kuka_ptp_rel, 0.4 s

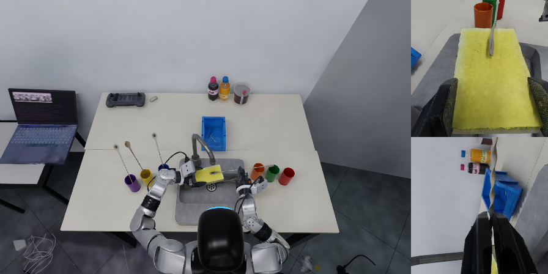R joints -22 -28 33 -35 89 -37 -53, 346 -106 170, 98 7 -20, -19 -16 -97, 4. L joints -46 47 -23 3 -36 27 -57, 329 48 142, 22 -90 -38, -97 -24 1, 58. Camera -86 32 1086, 54 1 -84, 0 -100 -1

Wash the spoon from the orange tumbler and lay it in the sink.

R: PTP_REL {A1 0.06, A2 0.10, A3 -0.11, A4 0.00, A5 -0.04, A6 0.22, A7 -0.01}
R: GRIP(0.0)
L: PTP_REL {A1 0.10, A2 0.04, A3 -0.26, A4 -0.47, A5 -0.04, A6 0.08, A7 0.38}
L: GRIP(34.9)
